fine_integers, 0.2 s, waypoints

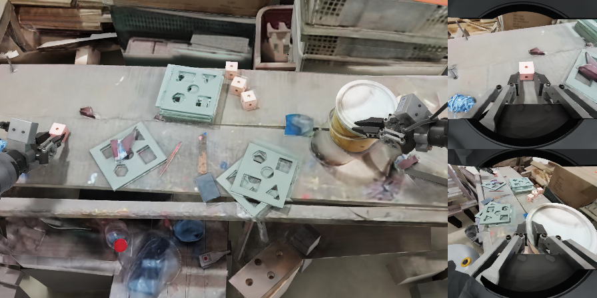R 564 -225 125, 47 72 -51, 85 -53 4, 13. L 650 427 23, 77 -26 -58, -32 -95 0, 29. Camera 107 79 860, 50 -3 -87, -7 -100 0
56435,-22464,12457,-20853,-11903,-12112,1345,65030,42672,2319,26338,-4327,13470,2915

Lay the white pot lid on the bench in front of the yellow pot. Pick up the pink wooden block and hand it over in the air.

56441,-22462,12459,-20855,-11903,-12117,634,65062,42739,2536,26330,-4314,13467,1945
